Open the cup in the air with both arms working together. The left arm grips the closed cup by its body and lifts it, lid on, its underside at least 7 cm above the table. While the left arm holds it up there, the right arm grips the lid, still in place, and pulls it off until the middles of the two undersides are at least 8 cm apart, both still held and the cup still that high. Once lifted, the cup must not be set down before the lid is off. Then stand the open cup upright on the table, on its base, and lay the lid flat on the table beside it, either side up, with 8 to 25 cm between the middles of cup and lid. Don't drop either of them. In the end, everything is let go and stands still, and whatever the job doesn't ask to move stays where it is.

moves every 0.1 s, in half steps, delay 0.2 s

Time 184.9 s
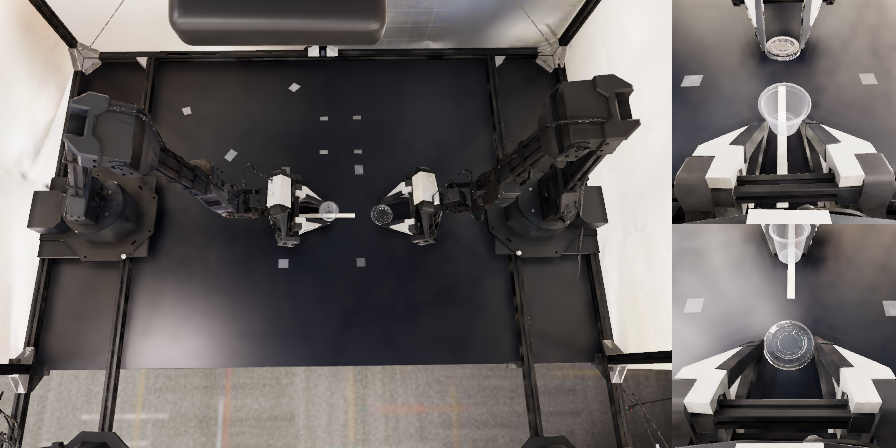C572 R521738328416555497496500600044 L493738327592540502502500400030

R510510499500500498514 L500504498500500500529
R512510499500500496514 L500502498500500500529
R512510499500500496512 L500502498500500500524
R512510497 L500502498500500502506
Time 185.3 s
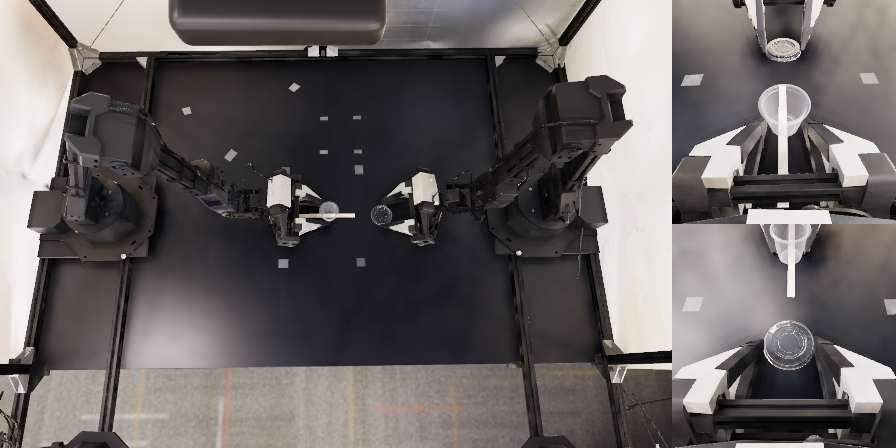C572 R521739328416554497497500600055 L493738327592540502502500400052

R512510497
R512510497
R512510497
R528496497 L484486498
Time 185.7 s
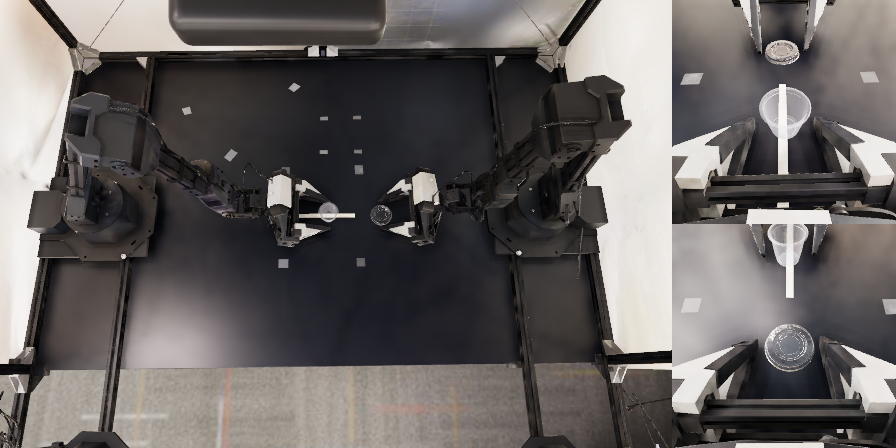C572 R521739328416554497497500600056 L493738327591540502502500400057

R544482498 L470472497
R559456498500500500500 L454446498
R564442498500502504500 L446428495
R557442497499502508500 L454428496
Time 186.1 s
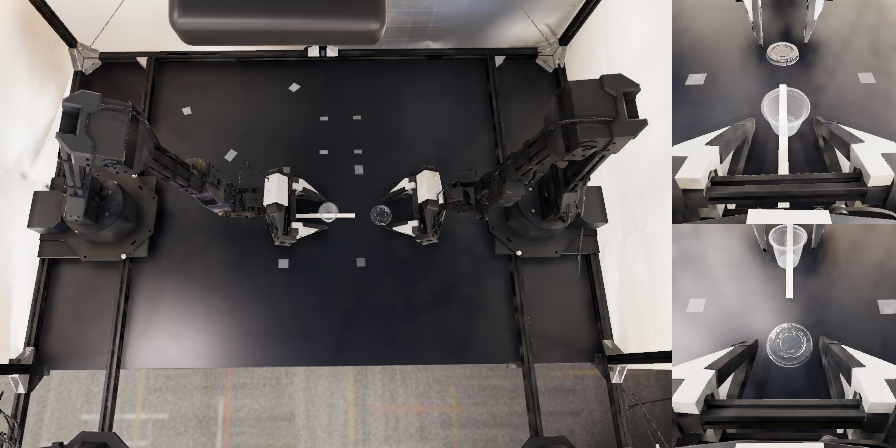C572 R524734328415553498497500600056 L490734328591540502503500400057

R549448497499500508500 L460438496
R537464495502500504500 L470454497
R528476497 L476466496
R522494496 L484484496
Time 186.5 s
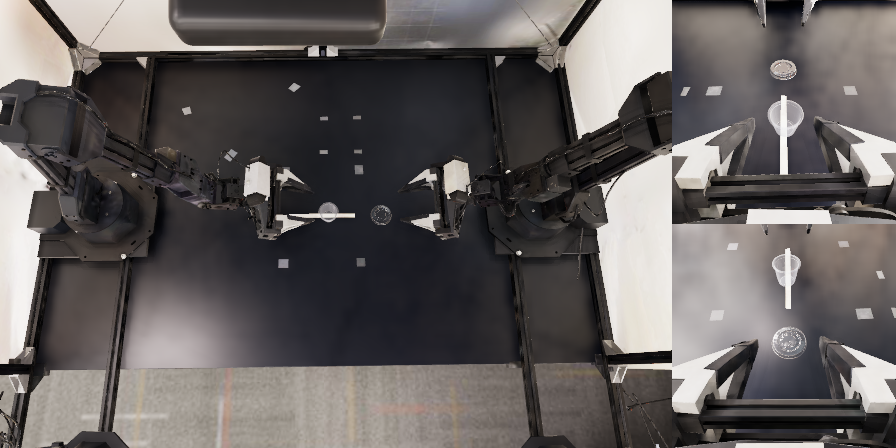C572 R531722329411545499500500600056 L484722328592539502503499400057

R518508498 L488498497
R514516497 L490504495
R512518497 L490504497
R512518497 L492504497
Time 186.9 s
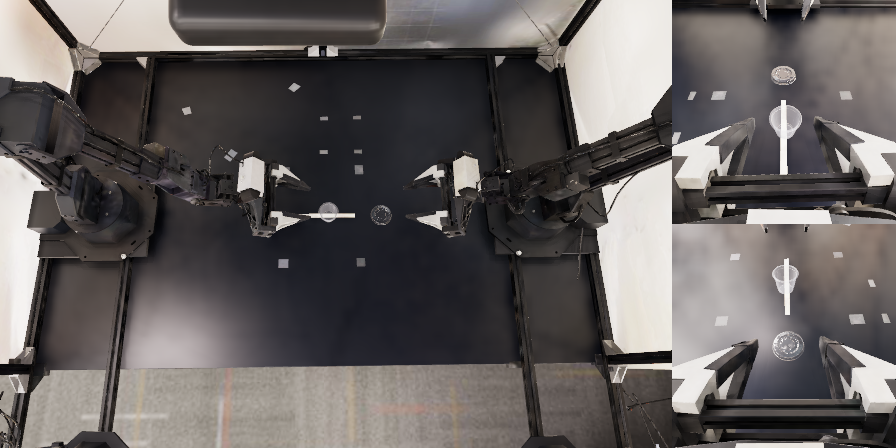C572 R532719328410545500500500600056 L483719328592540502503499400057

R512518497 L492504497
R513516495 L492504497
R512516497 L492504497
R512516497 L492504497
R512518497 L492506495
R510516497 L494504497
R512518497 L496504498
R510516497 L496504498
R512516497 L494504497
R512516497 L494504497
R512516497 L496504496
R512518497 L496502496
R510516497 L494504497
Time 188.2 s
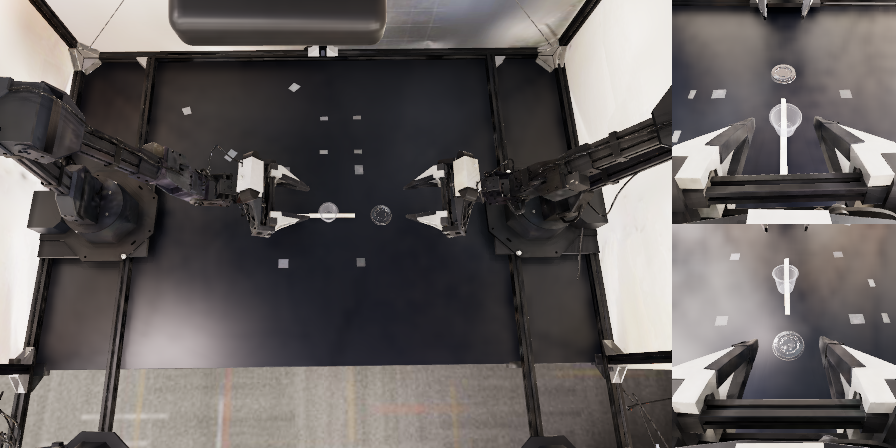C572 R532719328410545500500500600056 L483719328592540502503499400057

R510516497 L496502498
R512516497 L496504498
R510516497 L496504498
R512516497 L496502498
R510516497 L496502496
R512516497 L496502498
R512516497 L496502498
R510516497 L494504497
R510516497 L496502498
R512516499 L496504498
R512516497 L496504498
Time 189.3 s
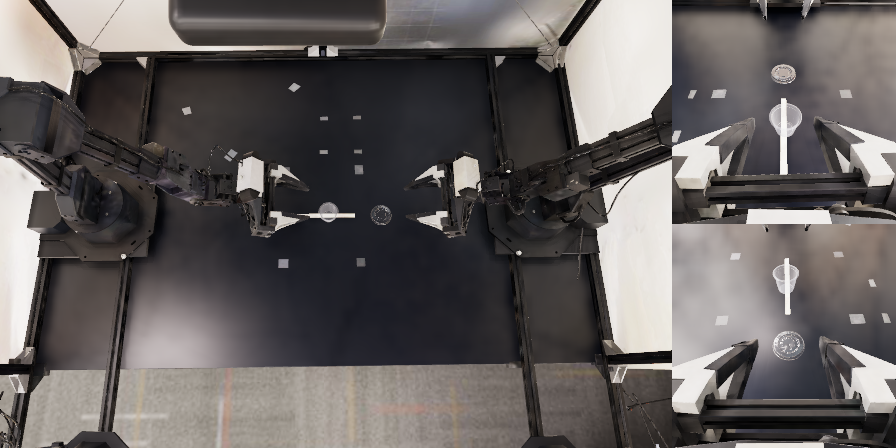C572 R532719328410545500500500600056 L483719328592540502503499400057

R512518497 L494504495
R512518497 L494504497
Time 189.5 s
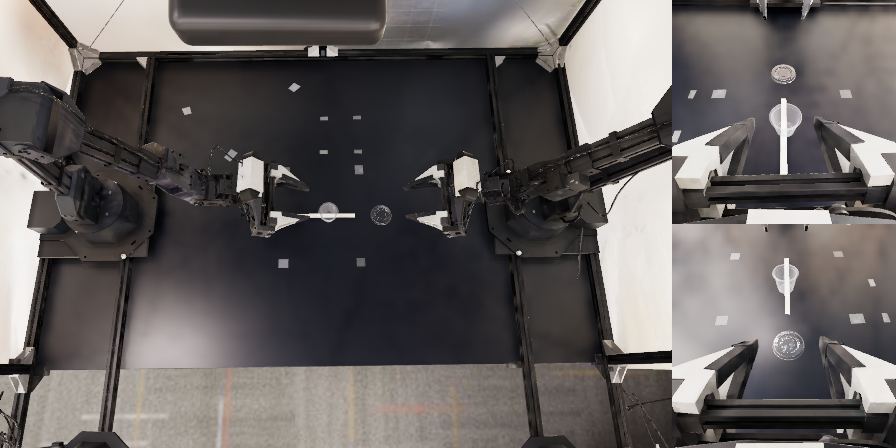C572 R532719328411545500500500600056 L483719328592540502503499400057

done
